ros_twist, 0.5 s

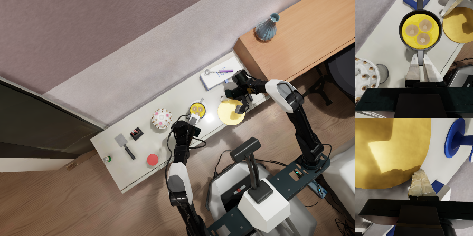R 453 -184 13, 22 61 -76, 47 62 63, 0. L 447 34 115, 36 -60 -71, -86 -51 0, 12. Camera 350 197 1418, 12 -8 -99, -59 -81 0

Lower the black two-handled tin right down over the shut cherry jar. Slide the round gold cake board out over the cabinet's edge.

right_twist: {linear: {x: -0.023, y: 0.002, z: 0.040}, angular: {x: 0.00, y: 0.00, z: 0.00}}
right_gripper: {position: 0.000}
left_twist: {linear: {x: -0.054, y: 0.134, z: -0.007}, angular: {x: 0.01, y: 0.01, z: 0.04}}
left_gripper: {position: 0.000}
